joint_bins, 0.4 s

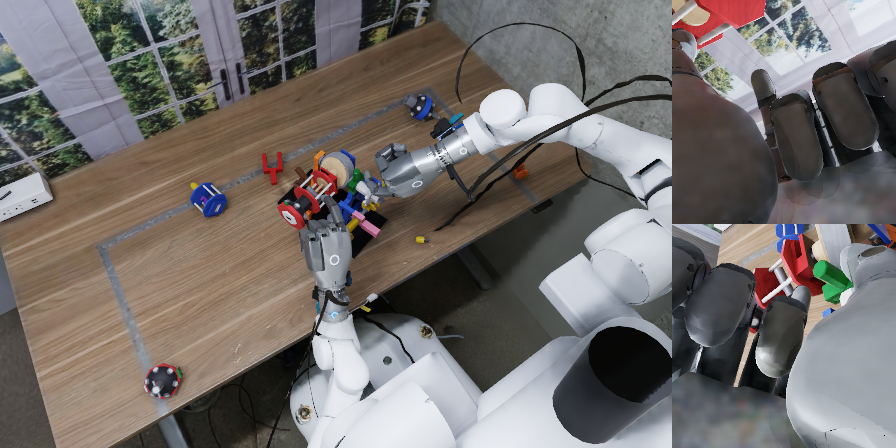R joints -48 -67 2 -142 -112 56 -29, 450 -105 272, 90 22 -37, 27 -96 7, 30, tips -59 -134 236, -57 -173 236, -24 -130 145, -1 -129 144, 15 -131 138. L joints 69 33 44 -113 89 38 46, 440 22 227, 93 -24 -27, 30 8 95, 46, tips -60 141 223, -60 197 222, -26 152 124, -7 162 127, 13 158 114. Camera -15 290 1093, 42 -27 -87, -54 -84 0

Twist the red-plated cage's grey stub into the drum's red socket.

128 128 128 128 128 128 128 85 128 128 128 128 128 128 128 128 128 128 128 128 128 128 128 137 140 113 101 68 101 129 131 128 128 128 128 128 128 128 128 128 128 128 128 128 128 128
